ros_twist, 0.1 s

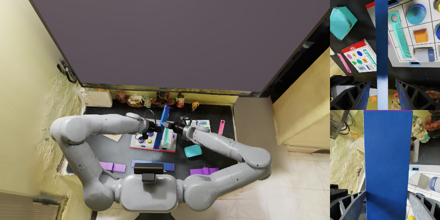R 403 -61 201, 45 79 -42, 25 -56 -79, 48. L 377 -33 198, 24 -57 -78, 46 78 -43, 30. Camera -88 -43 1285, 48 -2 -88, 1 -100 2

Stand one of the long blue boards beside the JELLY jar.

right_twist: {linear: {x: 0.000, y: 0.000, z: 0.000}, angular: {x: 0.00, y: 0.00, z: 0.00}}
right_gripper: {position: 0.036}
left_twist: {linear: {x: -0.001, y: -0.001, z: 0.010}, angular: {x: 0.00, y: 0.00, z: 0.00}}
left_gripper: {position: 0.000}
